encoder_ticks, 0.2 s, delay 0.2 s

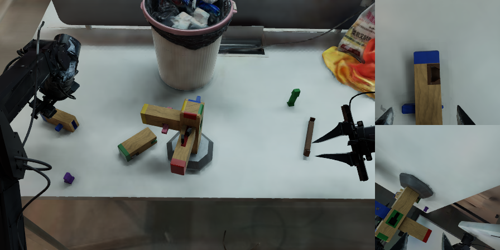R joints -21 115 93 -80 -52 37, 374 -292 131, 12 77 -62, -87 -22 -44, 28. L joints 1 129 117 -63 -28 -64, 490 400 94, 17 47 -87, 94 -35 0, 53. Camera -2 12 716, 58 2 -81, 6 -100 2
1809,3351,3104,1137,1459,2473,28,2060,3521,3377,1332,1732,1319,53

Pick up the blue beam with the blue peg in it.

1809,3351,3104,1137,1459,2473,29,2071,3539,3347,1383,1733,1330,52
